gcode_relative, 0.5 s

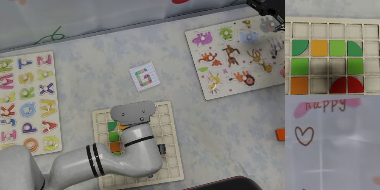R 519 -332 239, 94 24 -24, 24 -97 -2, 64. L 236 13 32, 7 -9 -99, -11 -99 8, 24. Camera 127 58 976, 27 -7 -96, -24 -97 0

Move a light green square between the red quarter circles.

T2 G91 G1 X0.7 Y-0.7 Z-5.5 A0.0 B-0.1 C0.1 S21.4
